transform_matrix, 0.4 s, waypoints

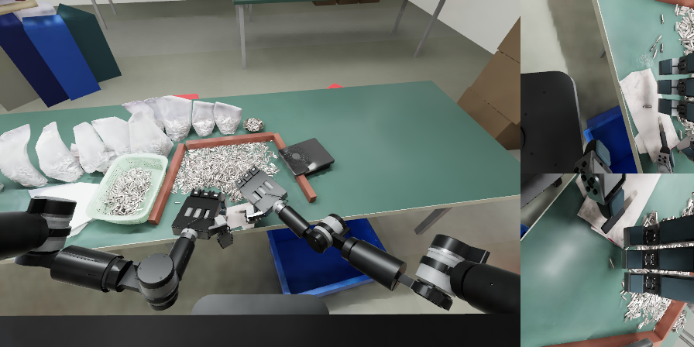R 528 30 30, 13 -9 -99, -99 -6 -12, 26, tips -110 -69 128, -99 -99 127, -74 -116 125, -52 -136 119. L 405 129 66, -22 -6 -97, 83 50 -23, 105, tips -112 46 142, -152 164 132, -127 186 132, -101 204 124. Base. Camera 43 0 808, 63 0 -77, 0 -100 0
right matrix: 0.048 -0.991 0.127 0.528 -0.994 -0.060 -0.094 0.030 0.101 -0.122 -0.987 0.030; gripper: 0.026; thumb: -0.110 -0.069 0.128; index: -0.099 -0.099 0.127; middle: -0.074 -0.116 0.125; ring: -0.052 -0.136 0.119
left matrix: -0.504 0.834 -0.224 0.405 0.862 0.503 -0.064 0.129 0.060 -0.226 -0.972 0.066; gripper: 0.105; thumb: -0.112 0.046 0.142; index: -0.152 0.164 0.132; middle: -0.127 0.186 0.132; ring: -0.101 0.204 0.124
base: 0.000 0.000 0.000

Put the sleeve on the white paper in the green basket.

right matrix: 0.040 -0.988 0.152 0.505 -0.988 -0.062 -0.142 -0.002 0.149 -0.144 -0.978 0.069; gripper: 0.046; thumb: -0.110 -0.063 0.133; index: -0.113 -0.117 0.134; middle: -0.088 -0.135 0.133; ring: -0.066 -0.155 0.126
left matrix: -0.506 0.833 -0.224 0.408 0.861 0.505 -0.066 0.107 0.058 -0.226 -0.972 0.047; gripper: 0.104; thumb: -0.112 0.047 0.142; index: -0.151 0.164 0.132; ring: -0.100 0.204 0.124
base: 0.000 0.000 0.001
